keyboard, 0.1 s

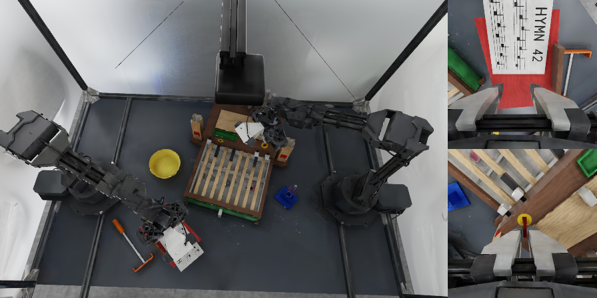R 169 849 444, 0 100 -3, -50 3 87, 5. L -158 861 147, 1 100 -1, -77 0 -64, 40. Camera 998, 2 90 43, 100 -2 0

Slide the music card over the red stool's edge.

R> d1 e10 x5
